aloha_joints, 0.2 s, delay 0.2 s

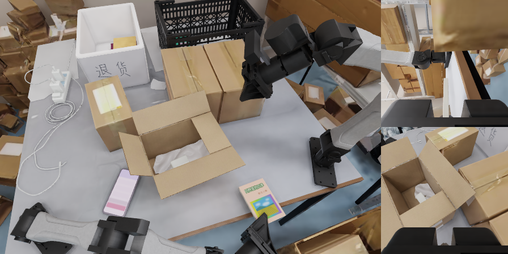R joints 1 79 90 -56 0 0, 142 -176 289, 29 65 -70, 91 -42 -1, 0. L joints -60 166 125 32 -49 85, -133 -173 51, 41 -91 -10, -2 10 -100, 7. Camera -248 83 766, 56 -14 -81, -25 -97 0
[-1.044, 2.889, 2.189, 0.557, -0.851, 1.483, 0.09, 0.015, 1.380, 1.579, -0.978, -0.006, 0.002, 0.00]

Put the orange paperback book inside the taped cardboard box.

[-1.046, 2.748, 2.142, 0.506, -0.854, 1.491, 0.00, 0.014, 1.380, 1.579, -0.978, -0.006, 0.002, 0.00]
